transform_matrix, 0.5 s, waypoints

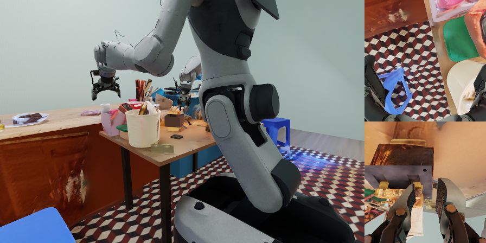R 342 -121 126, -7 29 -96, -92 -40 -5, 28. L 454 345 242, 52 -16 -84, -28 -96 0, 121. Camera -515 811 352, 66 -71 -23, -74 -68 0
right matrix: 0.395 -0.916 -0.069 0.342 -0.872 -0.397 0.287 -0.121 -0.290 -0.053 -0.955 0.126; gripper: 0.028
left matrix: 0.807 -0.280 0.519 0.454 -0.233 -0.960 -0.155 0.345 0.542 0.004 -0.840 0.242; gripper: 0.121

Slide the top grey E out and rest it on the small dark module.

right matrix: 0.402 -0.913 -0.072 0.342 -0.868 -0.405 0.287 -0.118 -0.292 -0.053 -0.955 0.111; gripper: 0.027
